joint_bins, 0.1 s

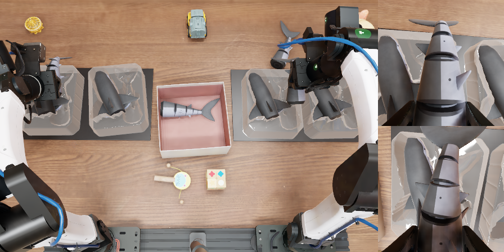R joints -4 104 93 -70 -10 -8, 381 -255 176, 17 15 -98, 8 -99 -13, 37. L joints 25 95 73 -39 15 18, 388 379 160, 52 -4 -85, 4 -100 7, 42. Camera 28 38 907, 31 -2 -95, -1 -100 1

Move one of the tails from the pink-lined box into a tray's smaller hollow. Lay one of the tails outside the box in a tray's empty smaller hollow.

127 130 128 129 127 128 0 129 128 128 128 129 129 0
